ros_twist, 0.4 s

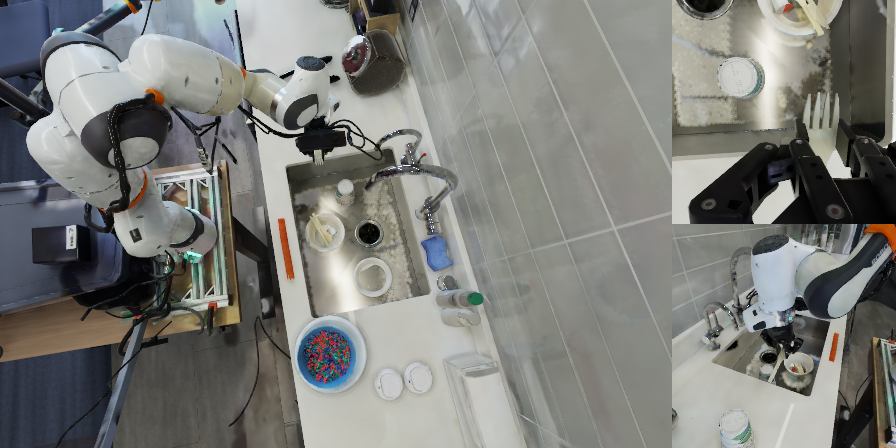R 449 179 289, -3 -23 -97, -100 1 3, 27. Camera 433 -297 1244, 4 24 -97, 99 -16 0

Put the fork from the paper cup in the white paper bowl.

twist: {linear: {x: -0.005, y: -0.128, z: -0.062}, angular: {x: -0.13, y: -0.01, z: 0.01}}
gripper: {position: 0.000}
